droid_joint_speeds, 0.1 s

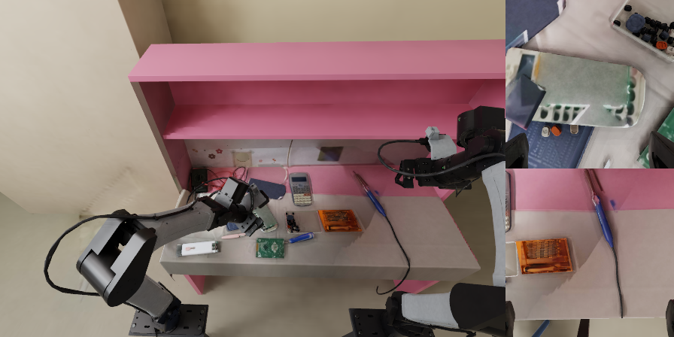R joints -13 78 97 -83 -7 -10, 279 -355 306, 46 1 -89, -2 -100 -2, 98. L joints -34 88 48 -14 9 15, 298 77 79, 39 -45 -80, -78 -62 -3, 80. Camera -118 50 801, 66 4 -75, 3 -100 -2

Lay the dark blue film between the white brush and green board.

[0.00, 0.00, 0.00, 0.00, 0.00, 0.00, 0.00, 0.44, 0.77, 1.07, -1.23, 0.59, 1.42, 0.24]
